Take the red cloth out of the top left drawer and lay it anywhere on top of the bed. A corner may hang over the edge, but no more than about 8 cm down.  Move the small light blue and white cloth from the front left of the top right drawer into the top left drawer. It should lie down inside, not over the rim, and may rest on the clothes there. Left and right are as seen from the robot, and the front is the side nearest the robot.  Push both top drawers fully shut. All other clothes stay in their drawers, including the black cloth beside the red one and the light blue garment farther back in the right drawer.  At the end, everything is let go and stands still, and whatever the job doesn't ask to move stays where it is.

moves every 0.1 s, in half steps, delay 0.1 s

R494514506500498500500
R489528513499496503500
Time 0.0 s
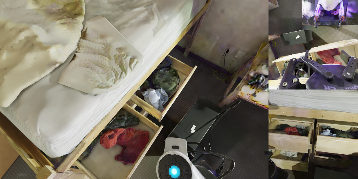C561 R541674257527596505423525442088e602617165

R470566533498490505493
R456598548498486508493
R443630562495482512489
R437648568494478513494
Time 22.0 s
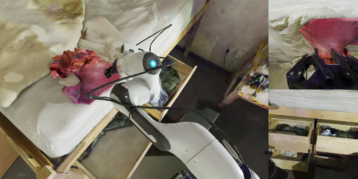C561 R468654368452573549429500430039e561626235

R679474414485540490500
R684488407482542489500
R681504406483542491500
R664534421483542491500
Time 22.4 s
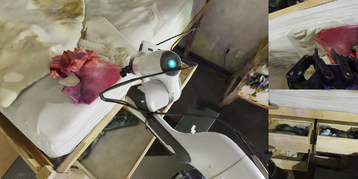C561 R491648362464577552418500443039e569618224

R650558436484540493500
R626586454483536494500
R606602468482530496500
R586624486480528497500
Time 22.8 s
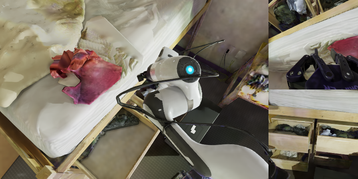C561 R512654357477583551409500458039e576614215

R574636497481526499500
R561652514483526498500
R549664530486524499500
R540672542487524501500
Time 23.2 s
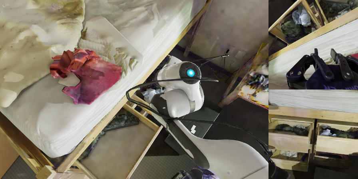C561 R523670357483588544405498467039e577614216

R535676549487524501500
R533676550487526501500
R531674551488526502500
R529670555486526503500
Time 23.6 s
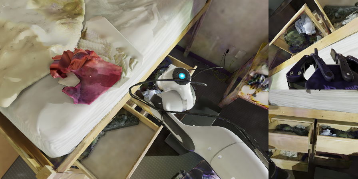C561 R531700364490593536402498479039e573620229

R529666559486526503500
R528664565487526505500
R527664568489526504500
R526664570488526502500
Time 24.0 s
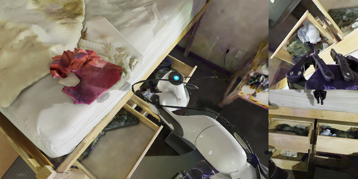C561 R537726370494596527401497489039e569629242

R524664571488526502500
R522658571488526502500
R521652566488526502500
R521648562492520502500
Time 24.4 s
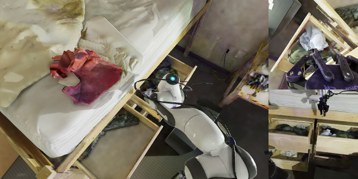C561 R543751378497598520400497499039e567644256

R520646560495514503500
R517636555499510503500
R513626552500508504500
R505596545503506505500
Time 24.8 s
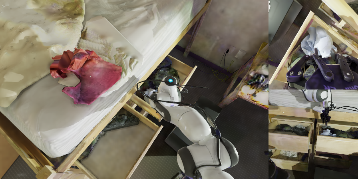C561 R548773384499599516400499504039e566660266

R499568539506506506500
R493534532506504506500
R491510524506504506500
R488498519506504506500
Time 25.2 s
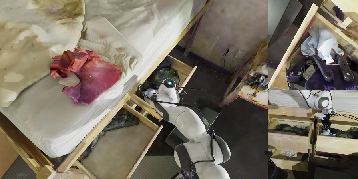C561 R550785388500599515400499505039e567671270

R488494511504504507500
R491496508503504505500
R491498505503504505500
R495500503503504505500
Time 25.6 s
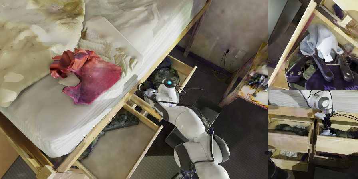C561 R549784389499599516400498505039e567672270

R497500502
hold
hold
hold
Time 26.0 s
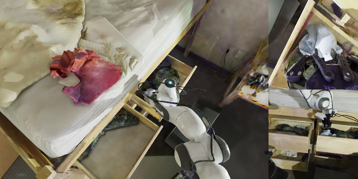C561 R548784390497598518400496506039e568673271

R500502496
R500500496
R502500495
R502500495
R501500497
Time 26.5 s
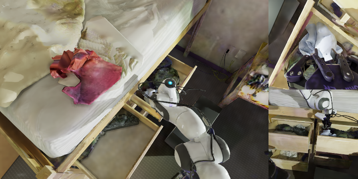C561 R548785390497598518400495507039e568673271

R501498497
R501496497
R501496497
R501496497
R501496497
R501496497
R501496497
R499496498
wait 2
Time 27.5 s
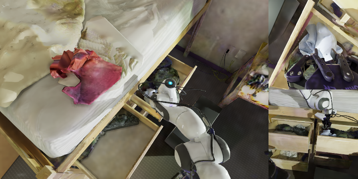C561 R548784390497598518400495507039e568672270

hold
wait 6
R502514503
R500526509
R501546513
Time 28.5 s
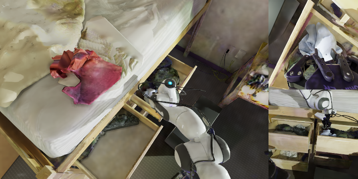C561 R548784389497598518400495507039e568672270

R497562520503500498500
R497568527
R496568534
R496564537
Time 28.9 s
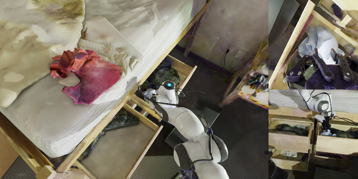C561 R548790388497599517400496507039e567675271

R497560539
R498554538
R500548537
R503536533
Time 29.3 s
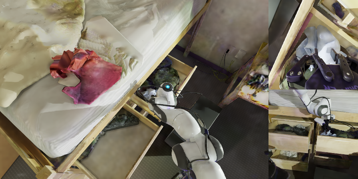C561 R547798390497598517400496507039e567683272

R502524529
R505516525
R506510522
R506510519503500501461
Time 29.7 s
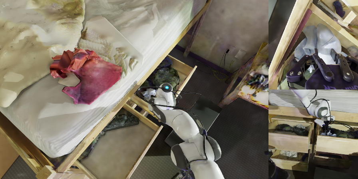C561 R547800391497598518400496507039e567688273

R505510518503500501461
R505508518501500502464
R503502517500500500475
R501500513500500500485
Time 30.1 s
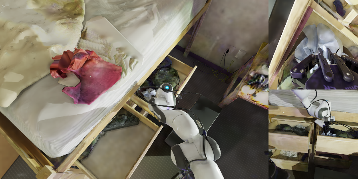C561 R548802392497598518400496507013e567690273

R497500511503498501490
R496498509503498501490
R498498508503498501490
R498498508
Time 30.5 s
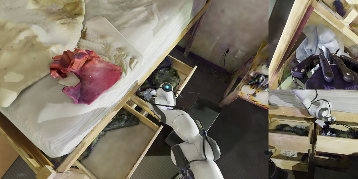C561 R548802393497598518400496507010e568691273

R498498508
R498498508
R498498508
R498498508
R498498508
R498498508
R497498506
R497498506
R498498505
R498498505
R498498505
R498484505
R498470505
R498450505
R498432504
R498414504
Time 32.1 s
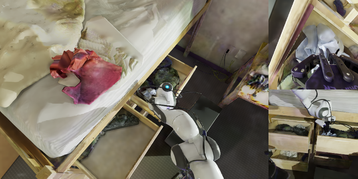C561 R548801394497598519400496507010e568691273

R497402499
R499398489
R499398482
R499400473
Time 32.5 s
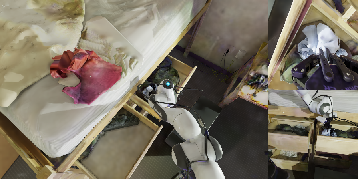C561 R547791397497598521400495507010e568686273

R498400469493500499490
R493378460493500499490
R490354455493498499490
R485326444491498500490
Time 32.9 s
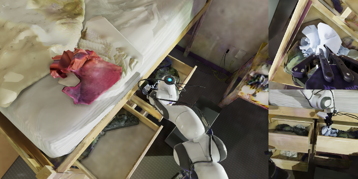C561 R548780397497598521400495507010e568677271

R482306436491500500490
R483296429491500500490
R483296425490500499490
R487316425490500499490
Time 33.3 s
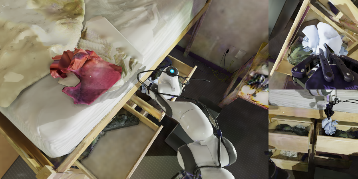C561 R545755394496598519400495506010e568662267

R489338428493500499490
R493380439493502499490
R495416447
R499450457
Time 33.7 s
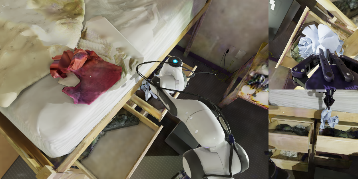C561 R544733389496599517400495506010e569650261

R498472464
R498482469
R497482470
R496478472
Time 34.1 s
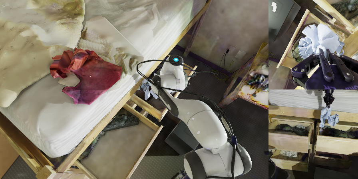C561 R544731388496599515400495507010e569647260

R497478474
R499482478
R503492485
R504500491
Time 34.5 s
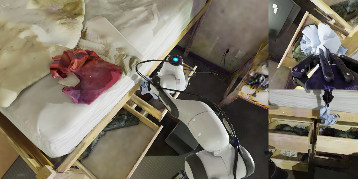C561 R543728385497599515400496507010e569645258

R503506498
R502508503
R498504505
R498502508
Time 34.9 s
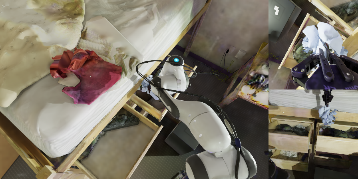C561 R544728383497599514400496507010e569643257

R496500509
R496500509
R496500509
R496500509
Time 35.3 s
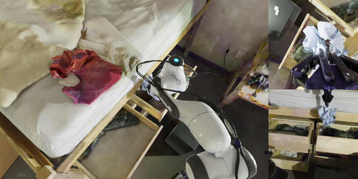C561 R544728383497599514400496507010e569643257

R496500509
R496500509
R496500509
R498502508
R497502506
R498504505
R499502503
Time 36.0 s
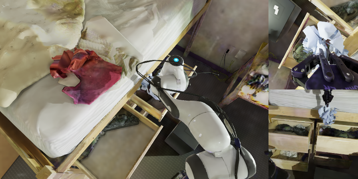C561 R544728384497599515400496507010e569644257

hold
hold
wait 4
R493502483500498500490
R484504468498496501490
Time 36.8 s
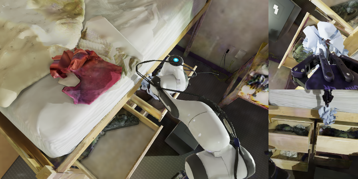C561 R543728385497599515400496507010e569644257

R462508421495490498490
R443512376492486498490
R429510334491482496490
R424508306490480494490
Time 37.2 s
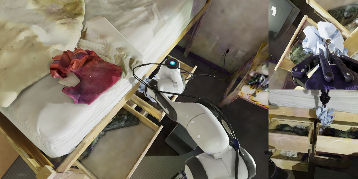C561 R537731378496599513400495503010e567641254

R429506290490480494490
R435508284489482493490
R440512285489484493490
R443516291490484494490
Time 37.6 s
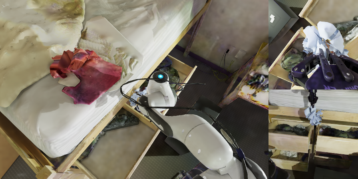C561 R523732357496600508400497493010e565631244

R446530303492484493490
R450542315492484493490
R457560336494488494490
R462572356495490496490
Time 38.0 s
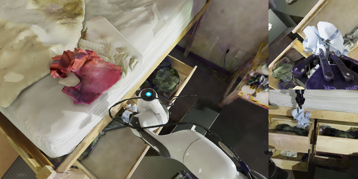C561 R509738328498600501402498482010e564623232

R468588375498494497490
R470600391
R472616406
R469630417502500496490
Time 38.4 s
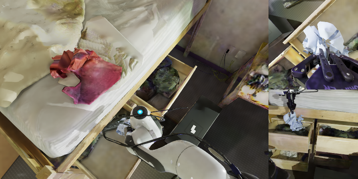C561 R501751311499600499402499478010e561623230

R469642425
R467648429501500497490
R463646431
R461642430501498497490
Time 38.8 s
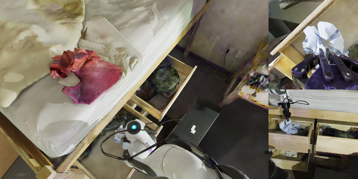C561 R494771300499600500403499477010e554629234

R458620430
R456600431
R451574434
R447556436
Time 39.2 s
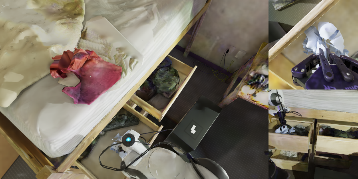C561 R487790289499600499403499475010e544638238

R445546435
R443544431
R443546429
R446546429
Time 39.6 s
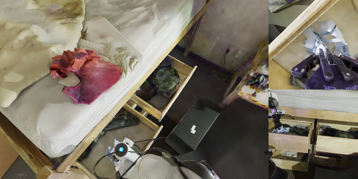C561 R477797278499600499403499475010e536642236

R448546433
R451546438
R454544443
R456544447
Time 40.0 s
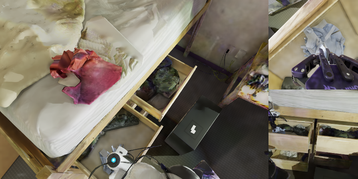C561 R468803266499600499403499475010e529647232

R465542458
R473540469
R487528485
R498522492
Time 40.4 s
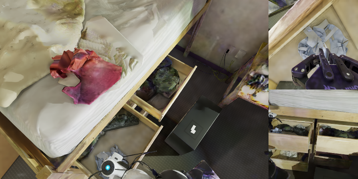C561 R461806259499600499403499475010e524651228

R506522494
R509522495
R509520495
R509520495
R509520495
R509520495
R509518495
R509518495501504497529
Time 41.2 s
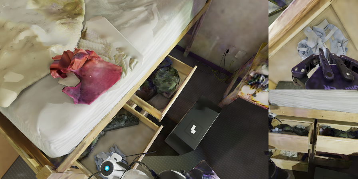C561 R460807259499600500403499475010e523652228

R509518495501504497529
R509518495501504497528
R505512497502502499518
R503502501502502499509
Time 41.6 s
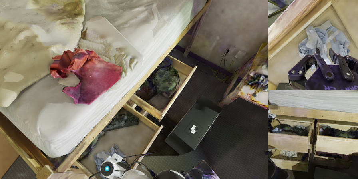C561 R461809258500600500403500476035e523653228

R501494502
R499492503
R501492502
R503492501
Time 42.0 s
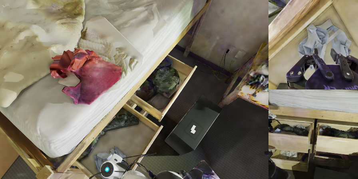C561 R461810259500600501403500477040e522654227

R503494498
R503494498
R505494497
R505494497
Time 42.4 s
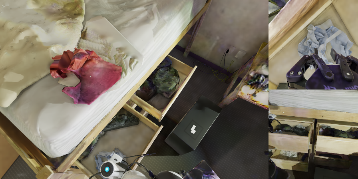C561 R461810259500600501403500477040e522654227

R505494497
R505496497
R507498496
R509498495
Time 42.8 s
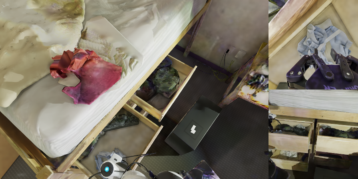C561 R460809259500600501403500477040e522653227

R507500496
R505498497
hold
hold
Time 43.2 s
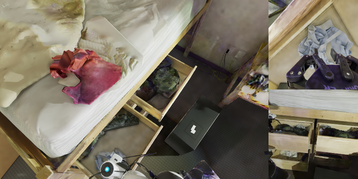C561 R461809259500600500403500477040e522653227

R499484498
R499468498
R499430498
R499396498
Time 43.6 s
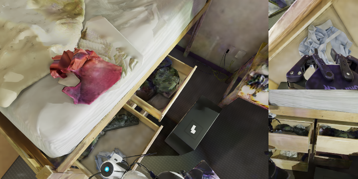C561 R461807259500600500403501477040e523651226

R507376496
R514368492
R545386490498490501494
R575408490496482500494
